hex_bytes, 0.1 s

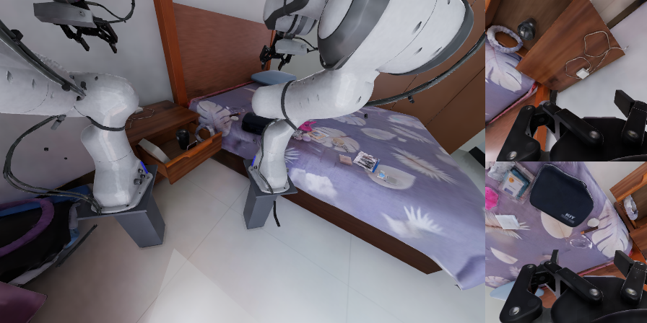R 164 145 913, -8 89 45, -97 3 -23, 89. L -547 141 753, -9 87 48, -97 2 -23, 88. Camera 538, 8 65 75, 99 -12 0

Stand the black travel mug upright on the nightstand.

8238D48997F887A74500080080080080080080000E
